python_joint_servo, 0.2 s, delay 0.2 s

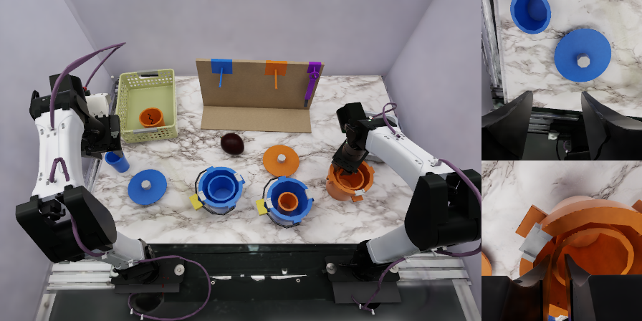R joints 8 89 61 -51 15 49, 285 -279 89, 22 -23 -95, -68 -74 2, 15. L joints 19 88 84 -67 4 11, 288 406 199, 33 6 -94, 14 -99 -1, 56. Camera -109 44 852, 49 -1 -87, -1 -100 0
right.servo_j([0.138, 1.548, 1.065, -0.884, 0.266, 0.856])
right.gripper.move(0.015)
left.servo_j([0.338, 1.537, 1.475, -1.173, 0.072, 0.189])
left.gripper.move(0.056)

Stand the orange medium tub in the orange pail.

right.servo_j([0.154, 1.512, 1.165, -1.016, 0.261, 0.852])
right.gripper.move(0.021)
